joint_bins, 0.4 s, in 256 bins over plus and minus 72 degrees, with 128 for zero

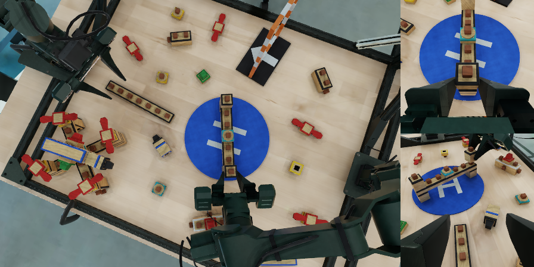R joints -11 25 24 -27 0 0, 53 -230 198, 19 86 -47, 98 -22 -1, 49. L joints 40 127 93 -69 44 -70, 135 96 83, -65 -30 -70, -41 91 -2, 31. Camera 158 31 766, -14 -7 -99, -38 93 -1

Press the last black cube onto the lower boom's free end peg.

128 128 128 128 128 128 159 128 128 127 129 128 128 66
